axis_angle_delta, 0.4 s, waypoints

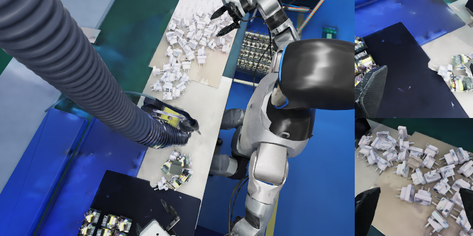R 224 -354 173, 69 41 -59, 46 -88 -7, 82. L 235 344 175, 69 -42 -59, -51 -86 2, 82. Camera 194 236 758, 10 -30 -95, -95 -30 0

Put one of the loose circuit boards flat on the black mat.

left position: -3.9 -0.7 -1.6; rotation: -0.64 -0.05 0.77 5.9
